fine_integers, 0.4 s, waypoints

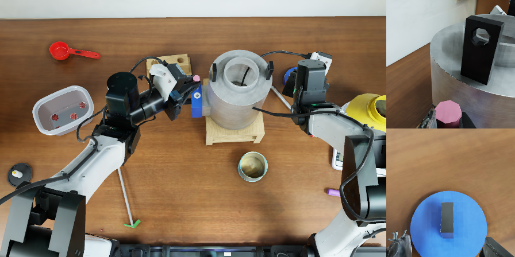R 479 -268 93, 74 -26 -62, -35 -94 -2, 37. L 390 41 232, 55 -81 -19, -82 -57 5, 15. Camera 30 33 898, 35 1 -94, 1 -100 -1
47949,-26798,9318,26675,-4937,12971,3708,39023,4071,23210,18168,-9096,14669,1499

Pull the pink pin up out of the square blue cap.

47948,-26799,9313,26675,-4937,12971,3764,36172,3615,25017,21550,-7449,10922,0
